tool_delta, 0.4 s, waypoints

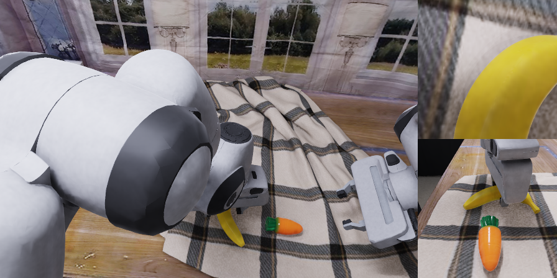R 322 664 415, -76 65 6, 8 1 100, 66. L 62 765 464, -1 100 0, 99 1 12, 67. Camera 794, 2 73 68, 100 -3 0

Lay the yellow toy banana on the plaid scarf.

R500500500500500500499 L493501428500500500499
